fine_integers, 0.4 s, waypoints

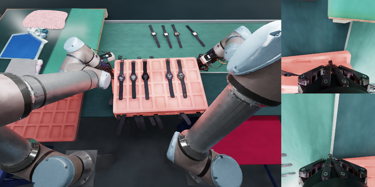R 571 -366 34, -2 42 -91, -100 -4 0, 0. L 498 159 50, 1 -43 -91, 100 3 0, 0. Camera 73 1 759, 40 -1 -91, -1 -100 1
57138,-36557,3370,-20209,19506,4493,0,49790,15929,5019,19448,20093,-4387,0

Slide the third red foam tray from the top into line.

58389,-34776,3458,-20415,19146,4716,5,49725,16472,5322,19048,20259,-4287,0
